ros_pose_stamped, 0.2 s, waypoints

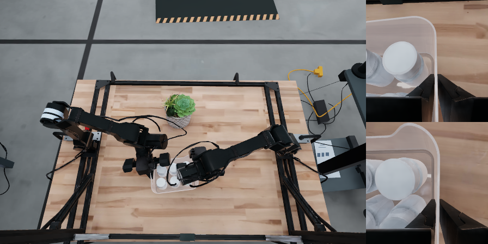R -131 -37 110, 16 16 -98, 12 -98 -14, 2. L -153 149 108, -62 -19 -76, -13 98 -14, 2. Camera -339 25 1046, 42 -1 -91, 1 -100 1
right_pose: {position: {x: -0.1310, y: -0.0366, z: 0.1102}, orientation: {x: -0.992, y: -0.056, z: -0.082, w: 0.075}}
right_gripper: {position: 0.0021}
left_pose: {position: {x: -0.1526, y: 0.1492, z: 0.1078}, orientation: {x: 0.036, y: -0.938, z: 0.087, w: 0.334}}
left_gripper: {position: 0.0021}

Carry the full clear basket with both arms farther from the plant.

right_pose: {position: {x: -0.1414, y: -0.0401, z: 0.1078}, orientation: {x: -0.993, y: -0.039, z: -0.083, w: 0.073}}
right_gripper: {position: 0.0000}
left_pose: {position: {x: -0.1564, y: 0.1464, z: 0.1067}, orientation: {x: 0.022, y: -0.938, z: 0.082, w: 0.336}}
left_gripper: {position: 0.0000}
